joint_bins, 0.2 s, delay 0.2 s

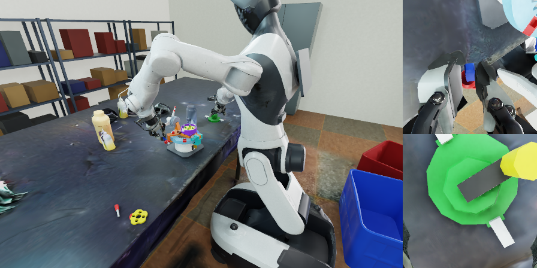R joints 13 -37 -52 -106 76 44 -30, 410 -347 48, 43 -25 -87, -51 -86 0, 120. L joints -33 -46 66 -84 -46 -22 -48, 394 292 160, -13 -39 -91, -35 -84 41, 9. Camera -279 985 684, 46 -75 -47, -85 -53 0

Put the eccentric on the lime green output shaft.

128 128 128 128 128 128 128 255 118 150 121 107 152 130 145 0
